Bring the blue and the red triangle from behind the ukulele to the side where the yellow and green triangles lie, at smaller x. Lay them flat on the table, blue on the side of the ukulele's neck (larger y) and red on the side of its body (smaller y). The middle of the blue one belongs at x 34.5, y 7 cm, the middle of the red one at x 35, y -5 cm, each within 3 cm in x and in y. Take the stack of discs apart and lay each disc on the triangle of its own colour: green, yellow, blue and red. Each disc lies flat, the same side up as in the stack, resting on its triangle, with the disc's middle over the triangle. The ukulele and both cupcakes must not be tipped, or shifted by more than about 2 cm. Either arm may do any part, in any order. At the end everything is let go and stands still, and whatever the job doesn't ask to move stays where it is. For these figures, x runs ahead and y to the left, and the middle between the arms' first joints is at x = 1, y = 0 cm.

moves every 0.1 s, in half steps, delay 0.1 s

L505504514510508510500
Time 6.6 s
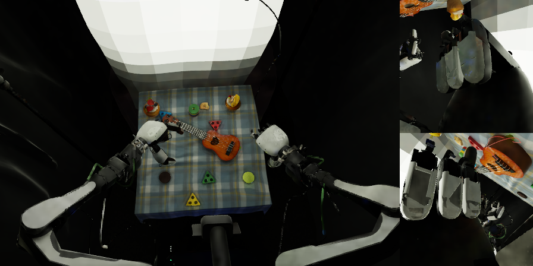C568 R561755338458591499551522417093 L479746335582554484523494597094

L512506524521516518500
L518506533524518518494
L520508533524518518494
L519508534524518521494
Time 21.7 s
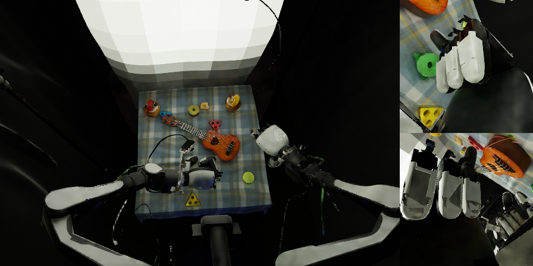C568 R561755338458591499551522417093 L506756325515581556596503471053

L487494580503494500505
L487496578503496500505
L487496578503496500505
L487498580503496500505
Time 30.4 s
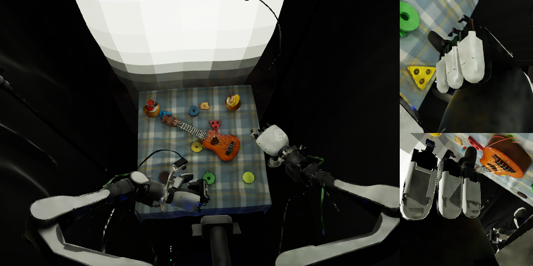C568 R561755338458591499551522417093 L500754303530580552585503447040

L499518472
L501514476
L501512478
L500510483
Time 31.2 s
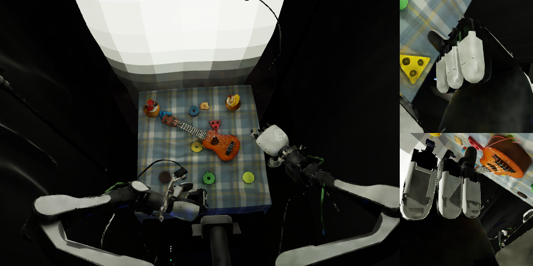C568 R561755338458591499551522417093 L500758296530580552584503446040

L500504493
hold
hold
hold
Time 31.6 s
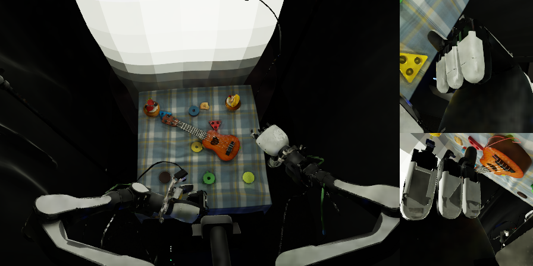C568 R561755338458591499551522417093 L500759295531580551584503446040

L498504529500504500500
L496508559500506500500
L494506585503504500500
L493506590503504500514
L496506585504506498506
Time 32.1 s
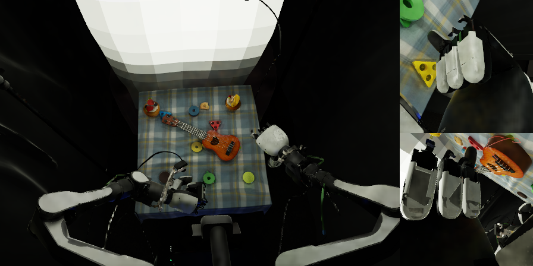C568 R561755338458591499551522417093 L498761306531581549582503442041

L498508586504506498500
L500506560
L500504560501504498510
L498506563500508497510
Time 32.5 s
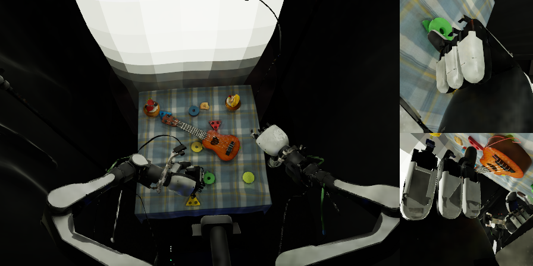C568 R561755338458591499551522417093 L497762318533581549580504440042

L498506573501506498508
L499506562503504500507
L501504548501504498513
L501504538500504500512
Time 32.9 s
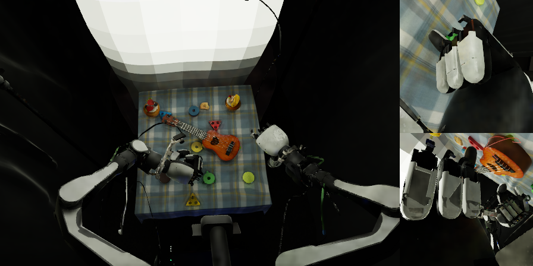C568 R561755338458591499551522417093 L496764330535581547578503437048

L500504537500502500510
L502502531501502498507
L501500526501502498506
L500500520500502500505
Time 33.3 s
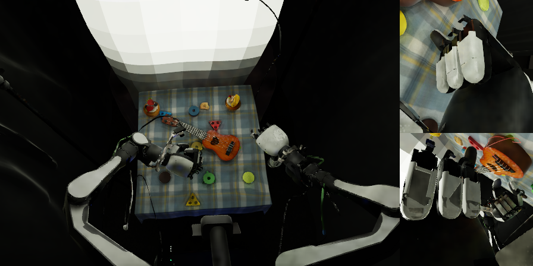C568 R561755338458591499551522417093 L496764335536581547577503436053

L501500518500502500505
L501500518500502500505
L501500518500502500505
L501500516501500498505
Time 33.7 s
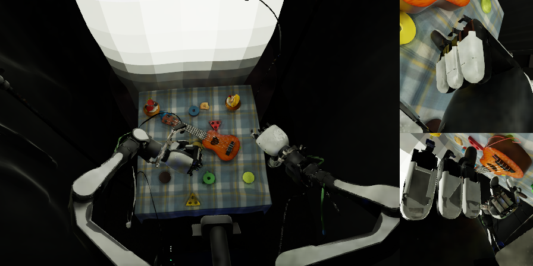C568 R561755338458591499551522417093 L496765338536581546576503435054

L500500510
hold
hold
hold
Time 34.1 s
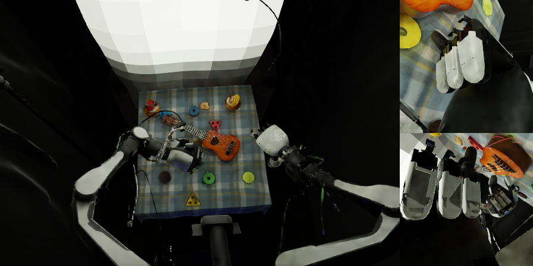C568 R561755338458591499551522417093 L496765339536580547576503435054

L507506510
L513516520
L514520518500500500496
L511518508
L506514502
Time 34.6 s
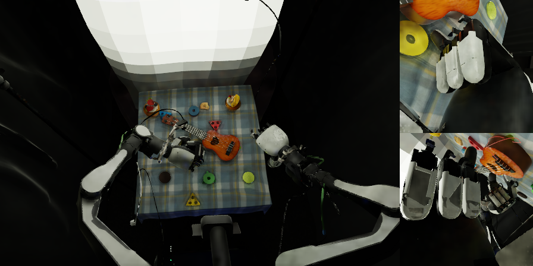C568 R561755338458591499551522417093 L498767342537580547576503436054

L503514500
L500510500499502502495
L500504500499502502495
L501504498500500500495
